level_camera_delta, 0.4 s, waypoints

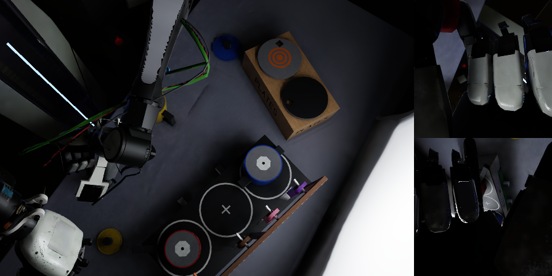R -297 632 -37, -31 94 15, -85 -34 41, 90, tips 39 129 71, 43 10 79, 22 74 7, 36 73 -8, 46 74 -26. L -248 753 127, 21 97 -15, -78 26 57, 15, tips 47 -89 64, 46 -47 67, 24 -71 8, 36 -69 -6, 50 -67 -21. Camera 833, 0 96 28, 100 0 0

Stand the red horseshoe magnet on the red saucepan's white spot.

R500500500500500500505t500500500i500501500 L606433444494452493485t500500500
